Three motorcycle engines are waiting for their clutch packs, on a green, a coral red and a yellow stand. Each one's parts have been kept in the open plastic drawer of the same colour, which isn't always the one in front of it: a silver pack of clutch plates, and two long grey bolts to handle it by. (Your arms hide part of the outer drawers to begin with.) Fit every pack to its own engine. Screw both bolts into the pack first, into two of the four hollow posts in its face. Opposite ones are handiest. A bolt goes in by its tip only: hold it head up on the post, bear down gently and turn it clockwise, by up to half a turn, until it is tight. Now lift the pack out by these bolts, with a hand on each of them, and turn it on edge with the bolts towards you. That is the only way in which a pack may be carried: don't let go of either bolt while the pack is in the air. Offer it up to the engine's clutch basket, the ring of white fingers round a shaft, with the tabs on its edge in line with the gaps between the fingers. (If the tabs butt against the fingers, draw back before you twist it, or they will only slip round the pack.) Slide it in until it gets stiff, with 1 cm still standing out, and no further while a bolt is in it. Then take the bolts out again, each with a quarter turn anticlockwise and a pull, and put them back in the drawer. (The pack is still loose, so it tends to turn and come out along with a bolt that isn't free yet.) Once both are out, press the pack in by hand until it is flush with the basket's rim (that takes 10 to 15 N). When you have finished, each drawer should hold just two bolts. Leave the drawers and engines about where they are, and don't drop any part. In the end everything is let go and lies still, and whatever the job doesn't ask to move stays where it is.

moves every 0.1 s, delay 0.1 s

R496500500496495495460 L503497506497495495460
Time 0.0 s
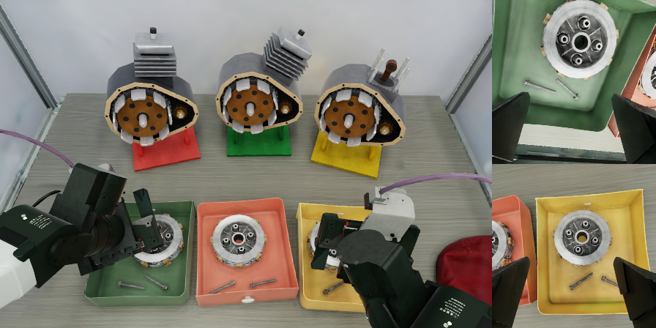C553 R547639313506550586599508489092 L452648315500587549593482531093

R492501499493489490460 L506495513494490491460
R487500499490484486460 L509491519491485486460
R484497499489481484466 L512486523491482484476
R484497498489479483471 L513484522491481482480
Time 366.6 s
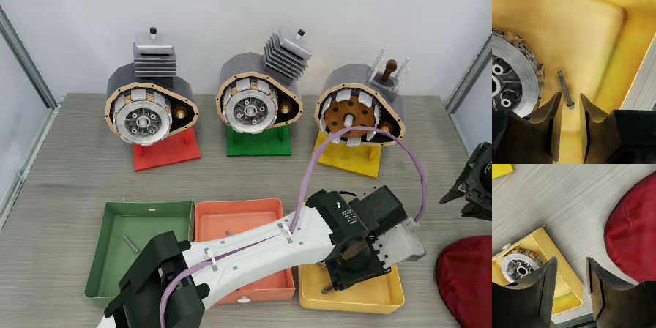C553 R598634329514589543580515442030 L551664304542591502520493402018

L496502500
L497501500
L498500500
hold
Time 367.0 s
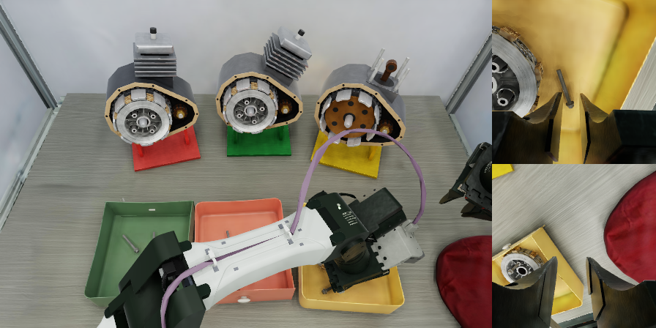C553 R598634329514589543580515442030 L550665303541591502520493402018

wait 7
L499504503
L498509505
L498509506
L501509506
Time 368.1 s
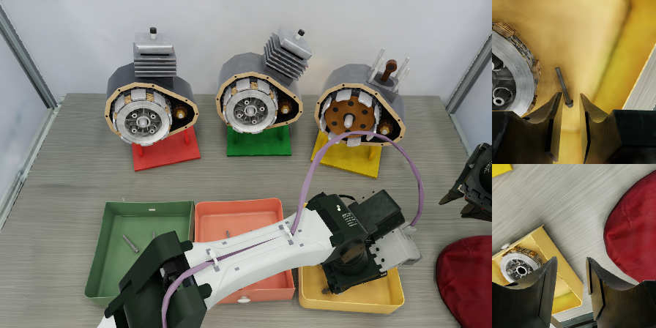C553 R598635329514590542580515442030 L549667303539592501520492402018

L505508507501500497500
L504510507501500497500
L504507507
L504509507
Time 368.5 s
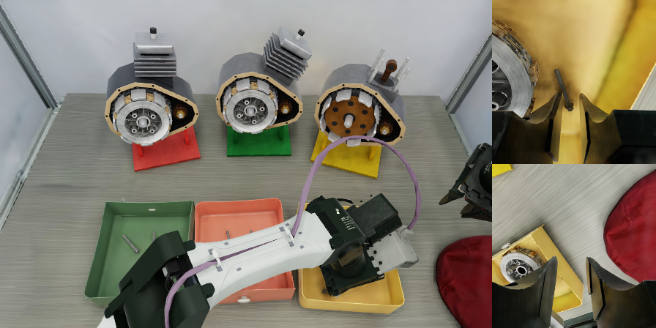C553 R598635329514590542580515442030 L549669302539592501520492402018

L504508508
L503511508
L502512508
L502510507
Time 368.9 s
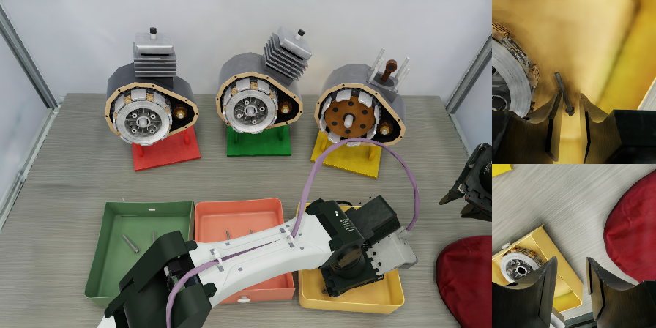C553 R598635329514590542580515442030 L549670303539592501520493402018

L502508507
L502507507
L502506506
L502506506
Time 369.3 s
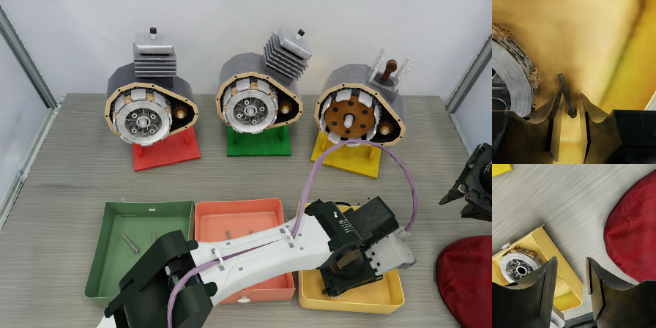C553 R598635329514590542580515442030 L549671303540592501520493402018

L502506506
L502506506
L501506504
L500506501
L499506500
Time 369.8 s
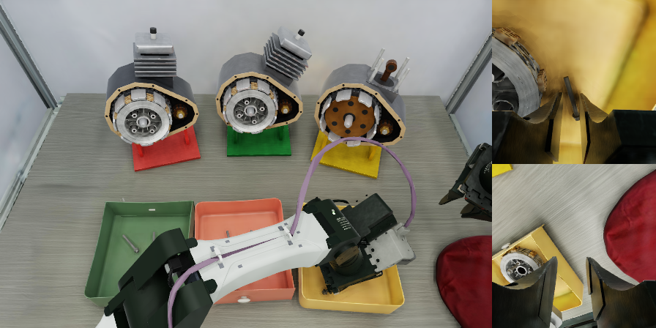C553 R598635329514590542580515442030 L550671305541591502521493402018

L499506499
L499506499
L498506499
L498505499
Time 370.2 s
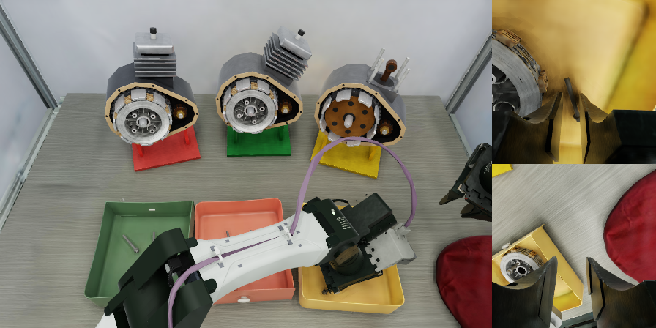C553 R598635329514590542580515442030 L550671305542591502520493402018

L498505499
L498505498
L498505499
L498505499
L498505499499500501482
L499505499500500501482
L498505497499500502489
L498505495499500502493
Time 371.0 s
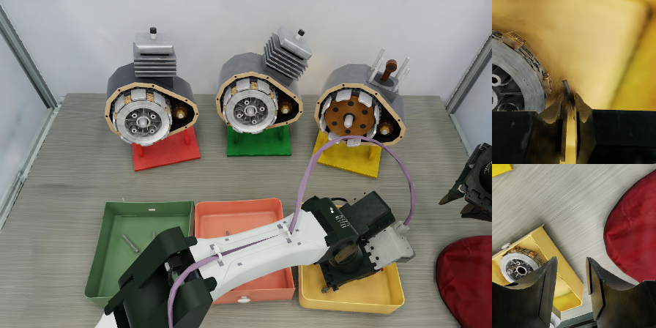C553 R598635329514590542580515442030 L550671306543590502520493402007

L497505496499500502493
L497505496499500502493
L497505496
L497505496
L497505496
L498505496
L498505496
L497505496
L497505496
L497505496
L498505496
L498505496
L498505496
L498505496
L497505496
L498499494
L499493491
L499485490
L499477491
L499466490
L499455488
L499450492498496500494
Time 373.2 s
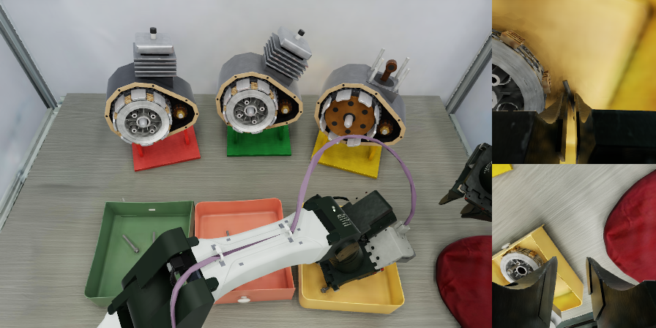C553 R598635329514590542580515442030 L550671305540592501520492402007

L502447498496491497494
L502453503493484495494
L500461506490479495494
L499466507487476495494
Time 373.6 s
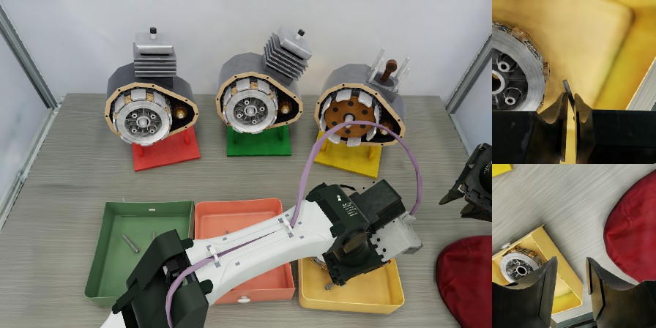C553 R598635329514590542580515442030 L550664305540592500528488405007

L499465512486474494494
R492500500503493497500 L501462512486473493494
R484500499505486494500 L502461510486473492494
R479500498508480491500 L503460508486473492494
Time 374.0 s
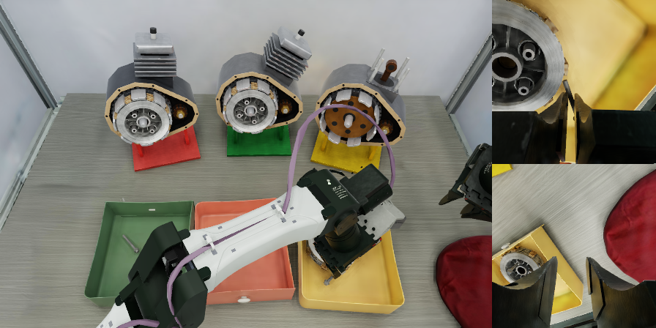C553 R597636328513590541582514444030 L549663310540591498550476417007

R476495500511475488500 L505460508487474491494
R478490504514474487500 L505459509487474491494
R480490506514474487500 L505459511487473490494
R481491507514474487500 L506458512488473490494
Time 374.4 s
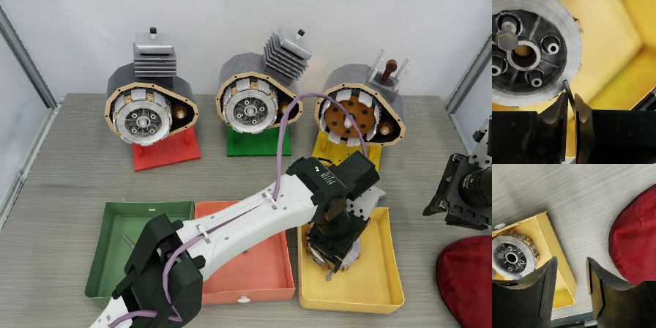C553 R590637326510587549592510462030 L548662313542591496565467432007

R481493507513474486500 L506458513488473490494
R480492506514474486500 L506457515489473490494
R479492506514473487500 L506455517490472489494
R479491506514474487500 L505455519491472489494
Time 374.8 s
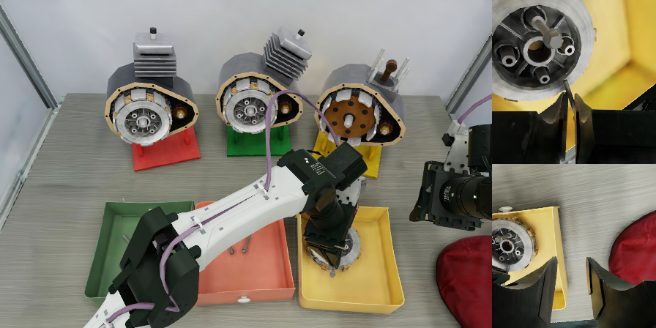C553 R582638325505581558599501489030 L547662315544589491580457459007

R479491507515474487500 L506451522493471489494
R478491507515474487500 L508443526495471488494
R478491506515474487500 L509441528496471487494
R478490507515474487500 L509440530497471487494
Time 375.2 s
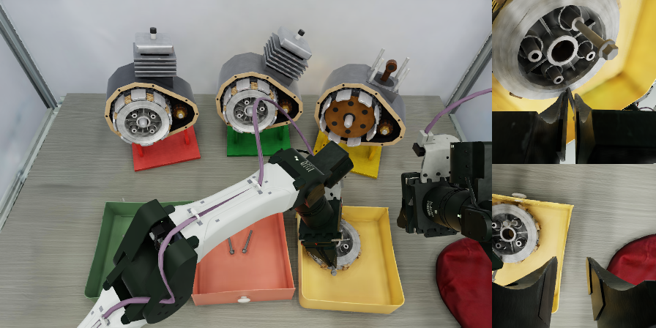C553 R576638324499576565599490513030 L546663317545589489588454486007

R477490507515473488500 L509439531498471487494
R476491507514473488500 L511438530498471486494
R475491506514473489500 L511437530498471486494
R474490506515473489500 L510435532498470486494
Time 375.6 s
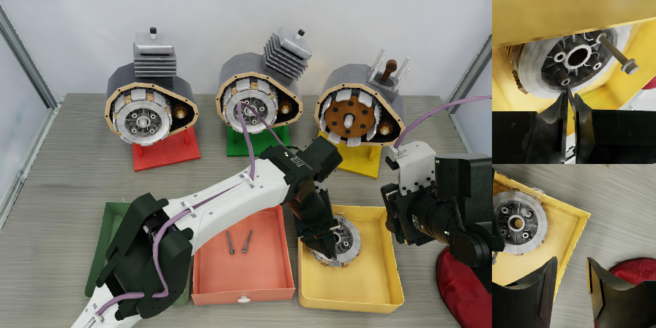C553 R570638324492572569592480532030 L546663320547588490588454510007

R481490506512480492500 L510435530502477487494
R481490506513480492500 L510434532502476487494
R487490507510486495500 L509435528505482487494
R482492505511482493500 L509434529503479487494
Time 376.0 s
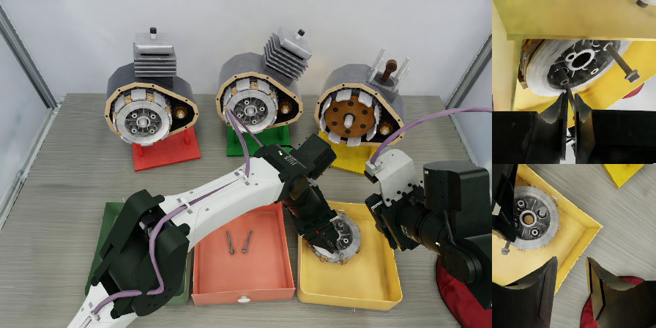C553 R565638323484568571583470548030 L547663323549587491584456531007

R478491504512479493500 L508435531502477487494
R481492503511482494500 L507435529504480488494
R480491503511481494500 L508434530504479487494
R486490505510487496500 L507434527506484488494
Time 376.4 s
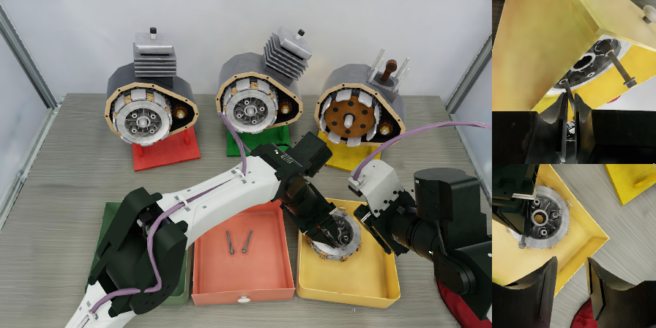C553 R561639323476566571571462559030 L547662326551586492577459548007

R484491504510486495500 L507433528506482488494
R487492504509489497500 L507434527508486488494
R487491503509489497500 L507434527508486488494
R487492506508490498500 L505436527508486489494
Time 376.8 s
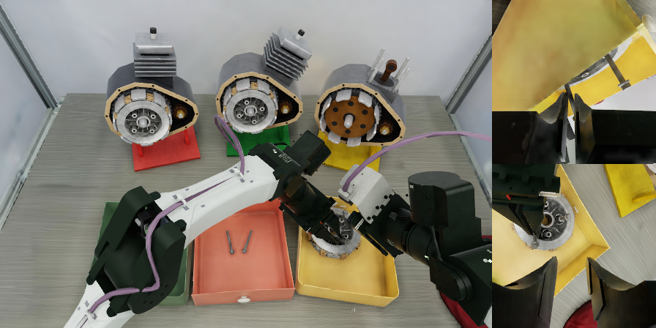C553 R558639323473565571563457564030 L548661329553585495571459557007

R486493507508490498500 L504439524506485490494
R485495508507490499500 L503442519504486492494
R486498508507491499500 L504442515503487492494
R486500509506491498500 L504441514503487492494
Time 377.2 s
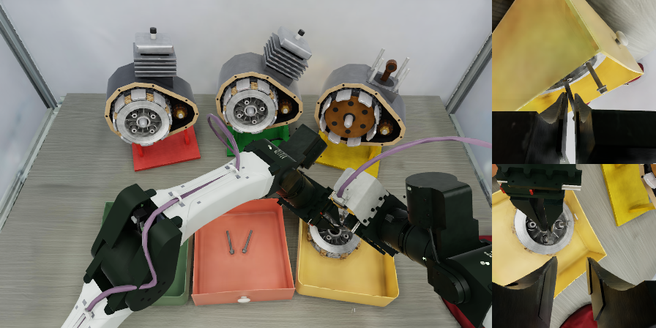C553 R556638324469563571558453567030 L548660333554584500564459565007

R487500508505493499500 L504441514504489491494
R489498507505494499500 L504442513505491492494
R492496506505496500500 L503442512507494492494
R493495505505496501500 L503442510508495492494
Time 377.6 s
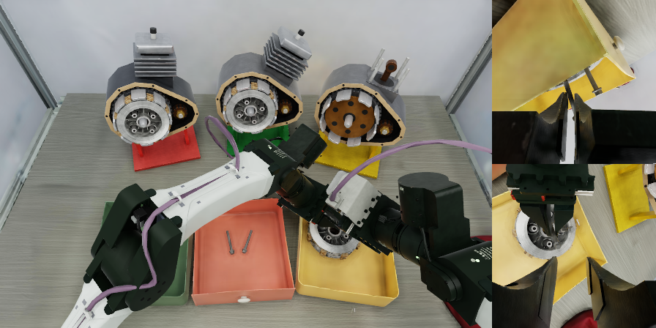C553 R555640325468563571555452568030 L549660334554584500560461570007

R494496504504497501500 L503442510508496492494
R494497504504497501500 L503442509508496492494
R495497503503497501500 L503444509508497492494
R496497502503498500500 L503451507507498493494
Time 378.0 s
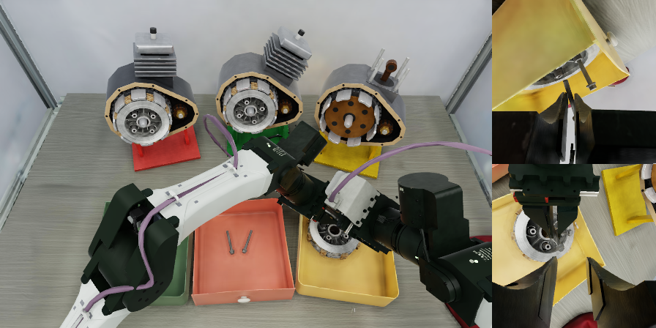C553 R554639325466561572553450568030 L549654335556583503557459571007

R498497501 L502464505506499495494
L501482502503500497494
hold
R502501499 L500506498
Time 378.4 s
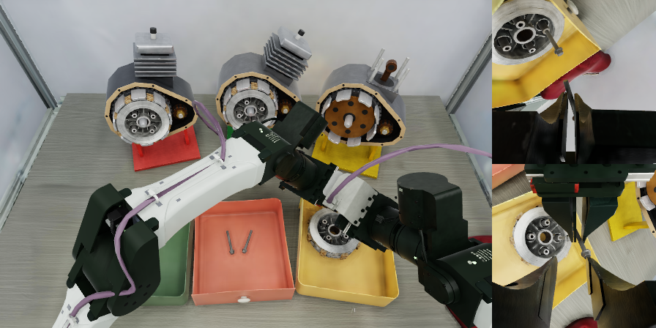C553 R553638326465559572552448568030 L549644337560579509553451569006

R502501499 L501506497
R502501499 L501507497
L501506497
L501506497
L501506497
L501506497
L501506498
L501506498
L501506498
L500506498
L500506498
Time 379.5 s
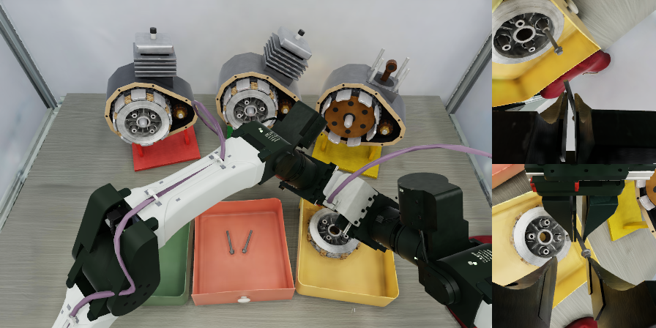C553 R553638326465559572552448568030 L549644337560579509553452569006

L500506499
L500504500
L500504501
L500503501
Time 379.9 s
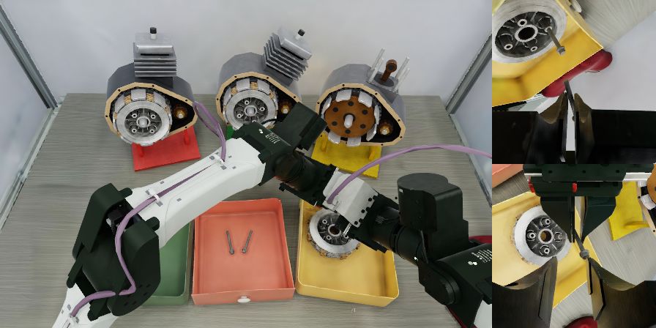C553 R553639326465560572552449568030 L549644336561579507554452570006

L499502502
L499501502
L499500502
hold
R501502502497497502500
R502504505495495503500
R501506506493492504500
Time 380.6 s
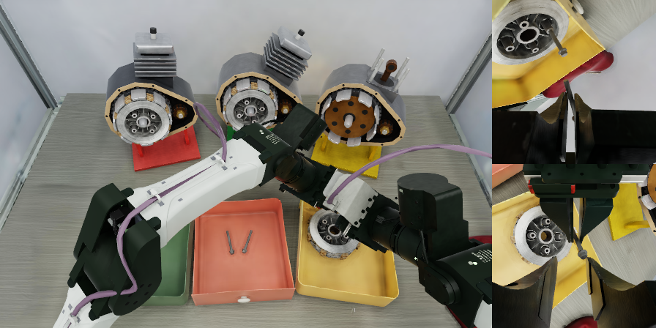C553 R553639326465560572552449568030 L549645336561579507554453569006

R497504508493490505500
R492499509494487506500
R490495509495486507500
R490496509494485508500
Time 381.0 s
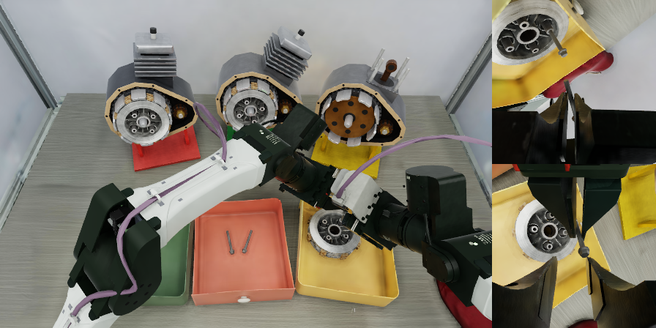C553 R556643328459566563550458576030 L549645336560579507554453569006

R491497507494485508500
R490496505496488506500
R490494502498491505500
R490492501500493504500
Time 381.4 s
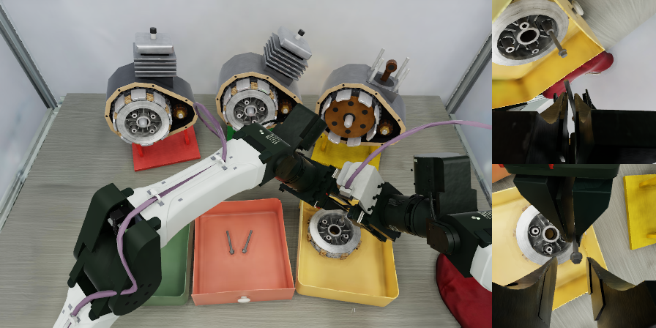C553 R556645329451567556546465582030 L549645336560579507554453569006

R492491502501495503500
R493491503501496503500
R494491504501496502500
R495493503501497502500
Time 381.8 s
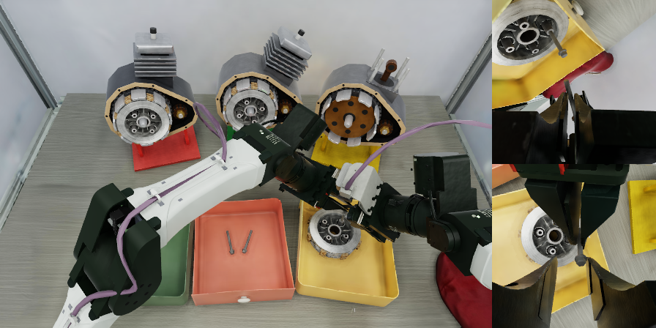C553 R554643329449566554544466583030 L549645336560579507554453569006

R497497502
hold
hold
hold
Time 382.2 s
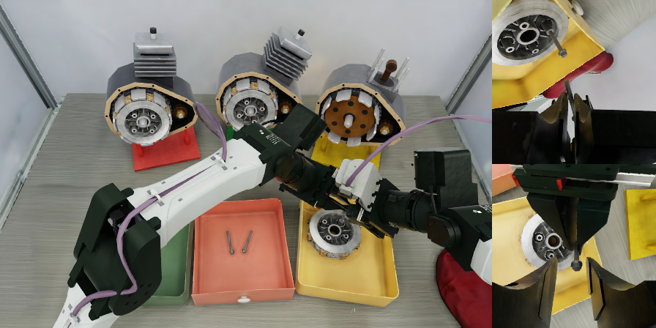C553 R553642330447565554542466584030 L549645336560579507554452569006

hold
hold
R501500500500500500469
R500500500500500500470
R500500500500500500481
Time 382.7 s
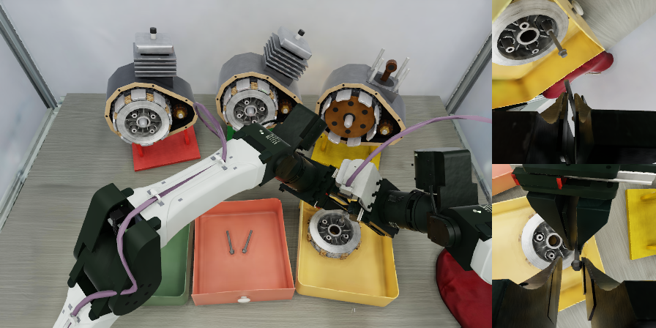C553 R554642330447565554543466584014 L549645336560579507554452569006

R500500500500500500492
R500500500500500500492
R500500500500500500492
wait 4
L500499500500499500514
L500499500500499500513
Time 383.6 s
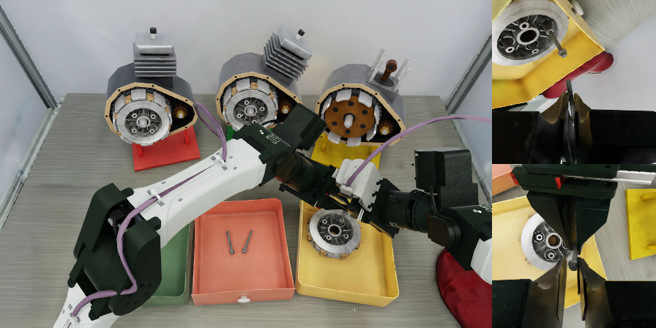C553 R554642330447565554543466584009 L549645336560579507554452569006

L500499500500499500512
hold
hold
hold
hold
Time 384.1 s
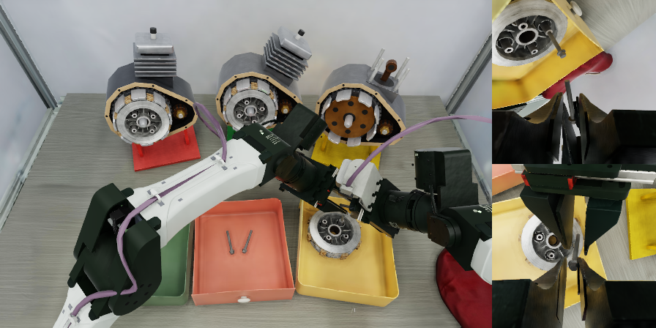C553 R554642330447565554543466584009 L549645337560579508554452570018

hold
hold
L490488499
L480478498
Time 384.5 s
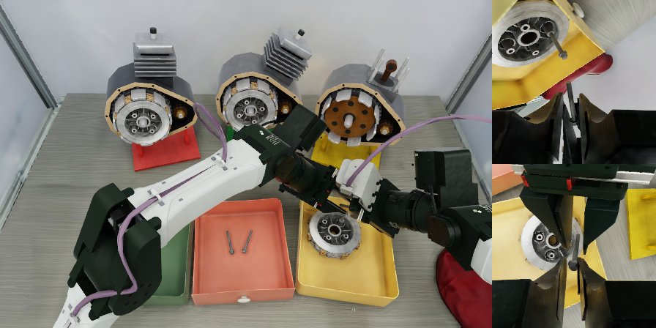C553 R554642330447565554543466584009 L549646337560580508554453570018

R497502497498496496492 L467473498500498500500
R494503494495493492492 L457467501502496499500
R493504494495491490492 L458471503502496499500
R493505492494490488492 L458477504502496499500
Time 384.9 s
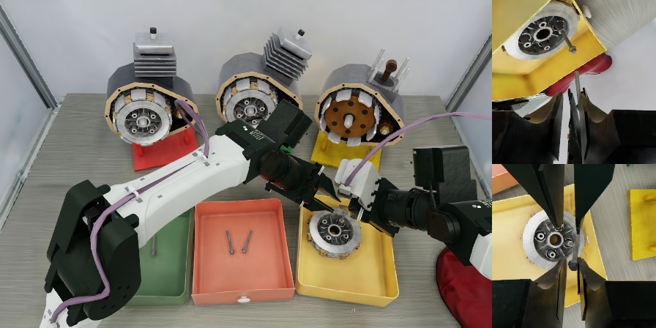C553 R553642330446568550539467586009 L540642336558581509551455573018

R495508489493490487492 L460483505503496499500
R497508488492490486492 L459490503502496500500
R497508488492490486492 L457488504502495499500
R498509487492489485492 L457483507503495498500
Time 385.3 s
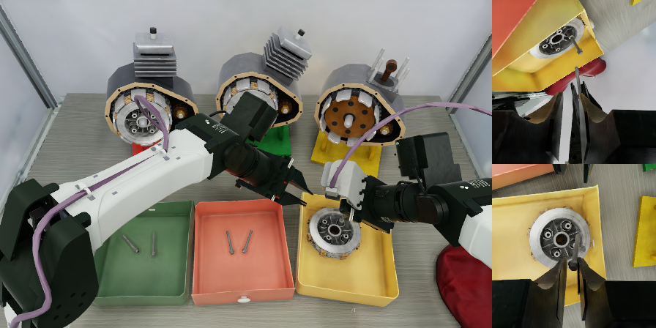C553 R550643329448575541528469591009 L527638337557581512546456577018

R498509486493489485492 L459482506504496498500
R499509486492489485492 L459482505503496498500
R499508486492489485492 L459484504503496498500
R499507487492490485492 L460487502502497498500
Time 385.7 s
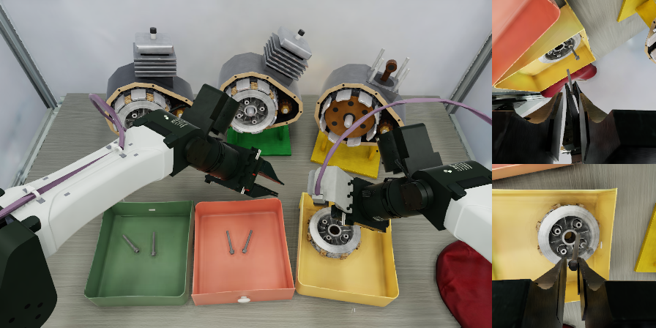C553 R548644326454584529513474596009 L511634340555581519539454580018

R499507486492489485492 L459487502502497498500
R500508485492490485492 L462487501502498498500
R501507486493490486492 L466488500501498499500
R502506488494492487492 L473490498
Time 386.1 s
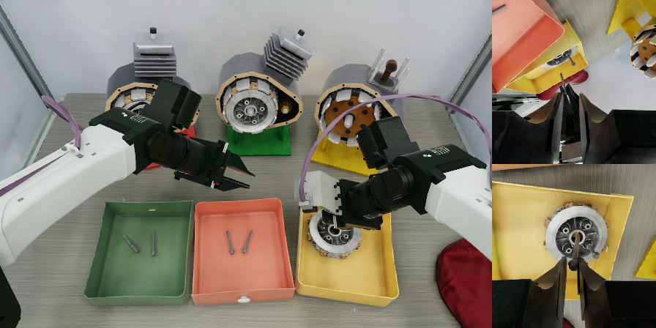C553 R546646325460590519501480598009 L498631343554580525532453582018

R501506486493490485492 L485494495
R500506486491488483492 L494499492498503499500
R498508484490486481492 L499501491498504499500
R500510482489485480492 L500501491498504499500
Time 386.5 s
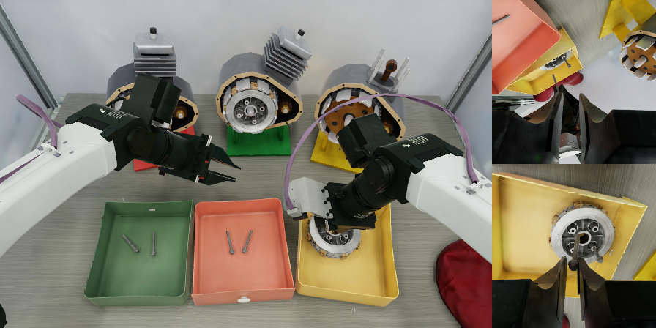C553 R544646324467594511491485599009 L494630344554580527530452582018

R504508483491489484492 L500499492499503499500
R507507485494492487492 L500498493499503499500
R509507489496495491492 L500498494
R507508490497496492492 L500498496
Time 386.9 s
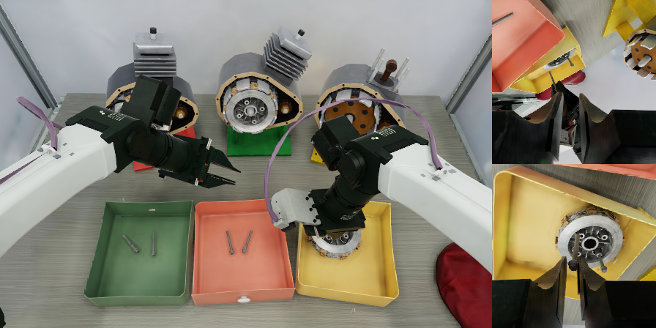C553 R543649322476597502480493598009 L494630343555580526532452582018

R505511491497496493492 L500499498
R504513490496496493492
R505512491497497493492
R505510490497497494492 L499499502
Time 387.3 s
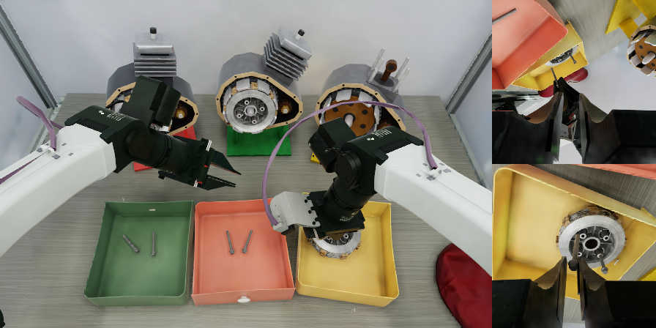C553 R543650321479598500478495597009 L494630341555580524533453582018

R506508490497498494492 L500499502
R506507490497498495492 L500499502
R506507490497498495492 L500498501
R505507490497498495492 L501498501
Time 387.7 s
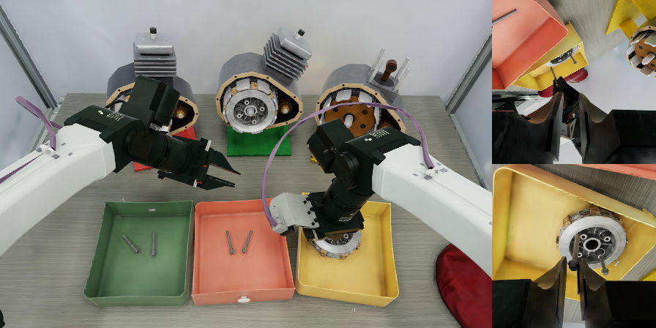C553 R543651321479598500478495597009 L494630342555580524533453582018

R505506491498498495492
R504504494498499496492
R503502496
R502501498 L500498501
